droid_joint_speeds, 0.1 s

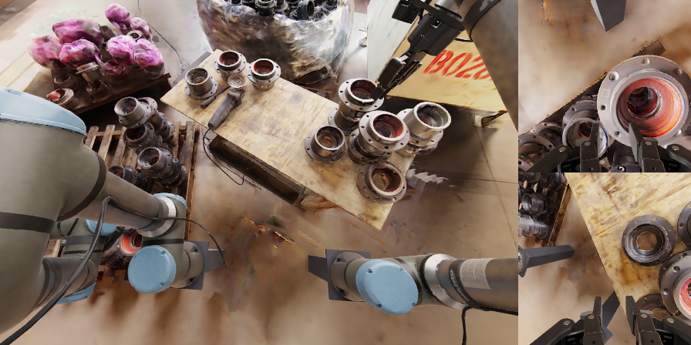R joints -82 -95 -77 -111 110 -30, 469 -280 382, -23 31 -92, 53 -75 -39, 30. L joints 8 -86 -155 -33 85 218, 117 571 -13, 7 -5 -100, -87 49 -9, 37. Camera 71 7 762, 38 5 -92, 6 -100 -3

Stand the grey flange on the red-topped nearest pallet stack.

[0.00, 0.00, 0.00, 0.00, 0.00, 0.00, 0.66, 0.00, 0.49, 0.22, -0.69, 0.00, 0.00, 0.58]
